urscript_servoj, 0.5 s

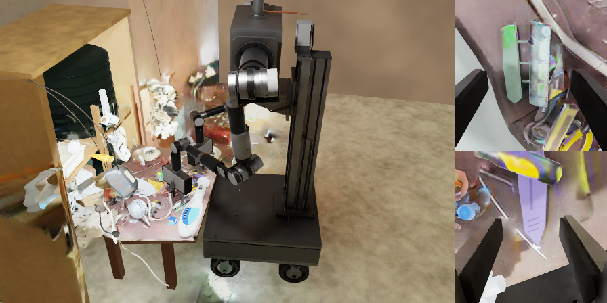R joints 99 -93 -119 -73 1 82 58, 327 -119 52, 0 0 -100, -48 -88 0, 33. L joints -84 -100 135 -81 12 81 -99, 399 123 64, 4 -3 -100, 80 -60 5, 50. Torso joints 492. Base. Camera 28 1542 1319, 8 -82 -56, -100 -10 0
servoj([1.7220, -1.6285, -2.0839, -1.2707, 0.0216, 1.4327, 1.0160]) # right
rq_move(152) # right
servoj([-1.4639, -1.7472, 2.3606, -1.4201, 0.2058, 1.4208, -1.7332]) # left
rq_move(101) # left
set_torso([0.492])
set_base([0.000, 0.000, 0.0000])

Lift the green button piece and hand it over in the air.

servoj([1.7235, -1.6285, -2.0856, -1.2211, 0.0226, 1.3822, 1.0146]) # right
rq_move(151) # right
servoj([-1.4905, -1.7320, 2.3748, -1.3183, 0.1766, 1.3245, -1.7680]) # left
rq_move(100) # left
set_base([0.000, 0.000, -0.0002])
